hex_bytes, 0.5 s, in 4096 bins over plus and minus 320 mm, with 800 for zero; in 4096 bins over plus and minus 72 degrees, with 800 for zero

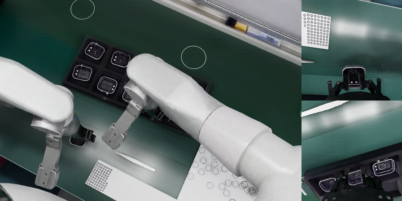R -5 892 229, 0 100 0, -79 0 61, 24. L -190 892 165, 0 100 -2, -97 0 25, 19. Camera 953, 0 96 28, 100 0 0

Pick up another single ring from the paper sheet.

88B4B87F88047FAAB9ABA5206AE7E78027FF861A3A
